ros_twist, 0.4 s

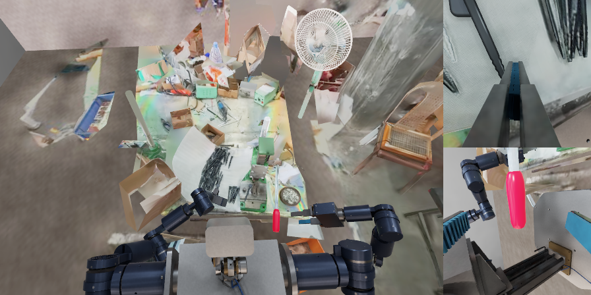R 213 -301 332, 13 84 -53, -9 -52 -85, 91. L 434 29 18, 24 -31 -92, -46 -87 17, 0. Camera -84 15 1323, 56 -1 -83, -5 -100 -2

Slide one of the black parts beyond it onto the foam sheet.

right_twist: {linear: {x: 0.000, y: 0.000, z: 0.000}, angular: {x: 0.00, y: 0.00, z: 0.00}}
right_gripper: {position: 0.092}
left_twist: {linear: {x: -0.033, y: -0.002, z: 0.002}, angular: {x: 0.00, y: 0.00, z: 0.00}}
left_gripper: {position: 0.000}
